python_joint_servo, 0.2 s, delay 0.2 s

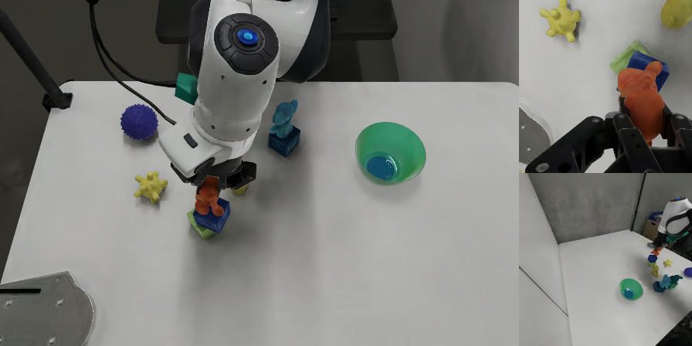R joints -5 38 -6 -103 -15 143 7, 654 -155 193, 3 -22 -97, 8 97 -22, 29. Camera 956 -73 836, -46 1 -89, 2 100 0
arm.servo_j([-0.081, 0.659, -0.113, -1.798, -0.262, 2.499, 0.131])
arm.gripper.move(0.029)

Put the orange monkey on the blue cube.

arm.servo_j([-0.057, 0.696, -0.143, -1.803, -0.289, 2.568, 0.173])
arm.gripper.move(0.000)
